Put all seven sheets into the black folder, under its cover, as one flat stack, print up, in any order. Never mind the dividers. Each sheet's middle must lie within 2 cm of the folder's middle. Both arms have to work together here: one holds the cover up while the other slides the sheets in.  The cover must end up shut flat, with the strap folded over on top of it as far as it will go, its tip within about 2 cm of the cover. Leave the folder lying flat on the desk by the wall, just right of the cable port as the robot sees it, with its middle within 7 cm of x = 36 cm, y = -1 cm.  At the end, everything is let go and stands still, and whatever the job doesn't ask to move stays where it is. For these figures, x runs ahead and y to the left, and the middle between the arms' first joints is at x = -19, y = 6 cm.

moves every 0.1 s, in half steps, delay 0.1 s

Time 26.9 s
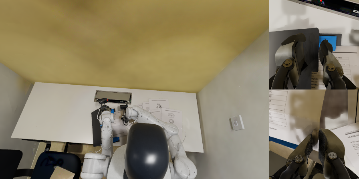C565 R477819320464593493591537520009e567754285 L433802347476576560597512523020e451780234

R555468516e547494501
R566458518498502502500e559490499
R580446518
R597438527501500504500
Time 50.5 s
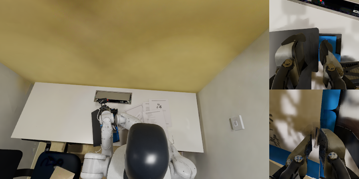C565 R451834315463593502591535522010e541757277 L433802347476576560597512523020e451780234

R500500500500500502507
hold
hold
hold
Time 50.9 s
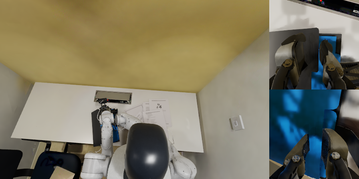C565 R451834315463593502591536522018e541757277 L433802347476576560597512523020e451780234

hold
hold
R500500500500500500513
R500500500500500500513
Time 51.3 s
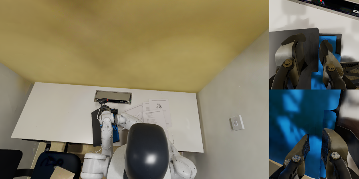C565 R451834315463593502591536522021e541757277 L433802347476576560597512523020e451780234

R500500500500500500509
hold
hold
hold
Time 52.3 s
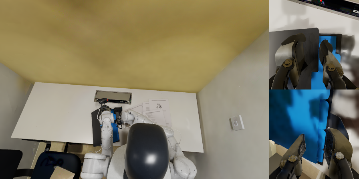C565 R459823317450587498584549522030e558759280 L433802347476576560597512523020e451780234

R564474522495500505500
R568478520495500505500
R570482521
R571488515498500502500
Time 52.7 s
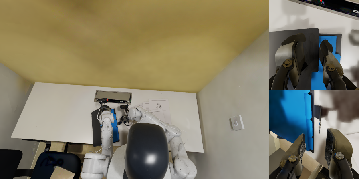C565 R474818321447585494583553520030e572759281 L433802347476576560597512523020e451780234

R570492509e554508483
R574496507496502501500e553510479
R571498499
R572502497
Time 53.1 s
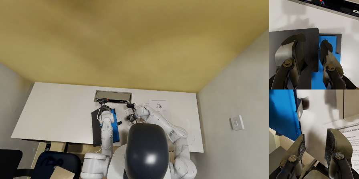C565 R487817322447584493582554519030e582759279 L433802347476576560597512522020e451780234

R572504495498502502500
R572504495
R574506494498502502500
R572504495
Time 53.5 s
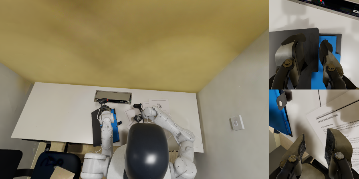C565 R503818322445583494581555518030e595759273 L433802347476576560597512522020e451780234

R574504494496502501500
R572504495
R572504497e539500467
R574504494498502502500e537500466
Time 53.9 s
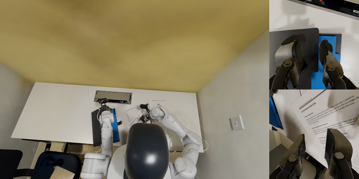C565 R516818321445583493581556517030e604757268 L433802347476576560597512523020e451780234

R572506495
R574506494
R572504495496500501500
R574504496
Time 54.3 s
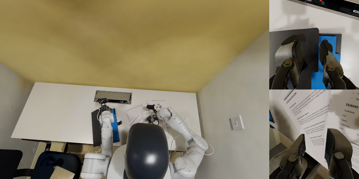C565 R530819320443582492580557516030e611756262 L433802347476576560597512523020e451780234

R575506498498504500500
R574506496
R576506494496502501500
R576506496
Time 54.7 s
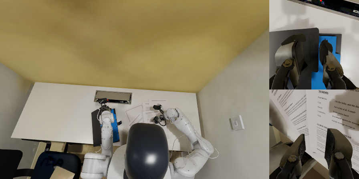C565 R547820319442581492580558515030e618752256 L433802347476576560597512523020e451780234

R575506498498504502500
R574506496
R570506495
R546504497
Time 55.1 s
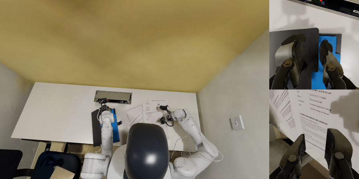C565 R562821319441580492579559514030e622749253 L433802347476576560597512522020e451780234

R536502498496502501500
R534502497
R536502500
R528500500e510482500
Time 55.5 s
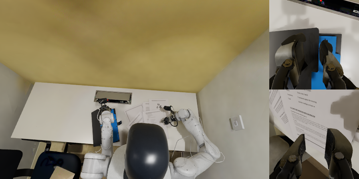C565 R568821318441580491579560512030e624747251 L433802347476576560597512522020e451780234

R522500501e509482503
R520502501
R516502499
R514502498
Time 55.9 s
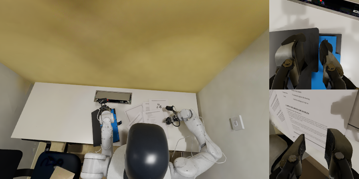C565 R572821318441580491579560512030e625745251 L433802347476576560597512522020e451780234

R514500498
R514500498
R512500500
R508500501e503488506
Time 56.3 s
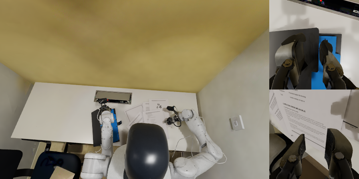C565 R574822318441580491579560512030e626745251 L433802347476576560597512522020e451780234

Re503490506
hold
hold
hold
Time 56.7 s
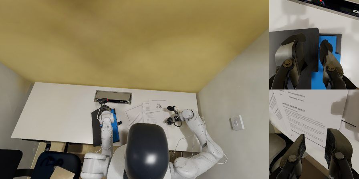C565 R575822318441580491579560512030e626744252 L433802347476576560597512522020e451780234

R502530500
R504560499499500496500
R501574496497500494500
R499556496
R497542496
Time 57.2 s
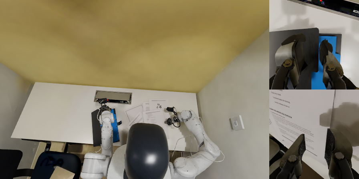C565 R576833318443581491581558512030e623748254 L433802347476576560597512522020e451780234

R498528498
R498520498
R500518500500500500491
R502520498500500498491
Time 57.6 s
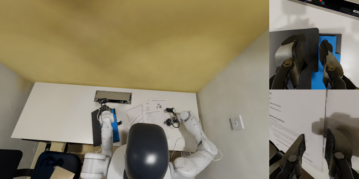C565 R576837318442581491580558512028e621749255 L433802347476576560597512522020e451780234

R499518496500500498483
R495516497500500500488
R493514495498500500491
R493510493
